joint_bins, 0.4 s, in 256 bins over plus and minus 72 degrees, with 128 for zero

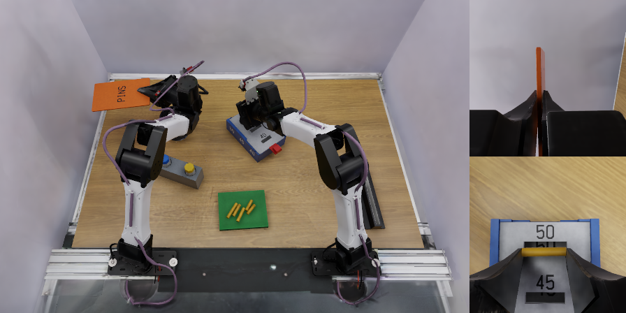R joints 28 124 89 -1 -9 -6, 500 -15 73, 63 51 -58, 62 -78 -1, 50. L joints -17 127 83 42 -75 88, 511 327 203, 53 85 -1, 0 0 -100, 4. Camera -172 17 979, 49 1 -87, 0 -100 -1

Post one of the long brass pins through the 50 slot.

128 128 126 128 128 127 22 128 128 128 128 128 128 0
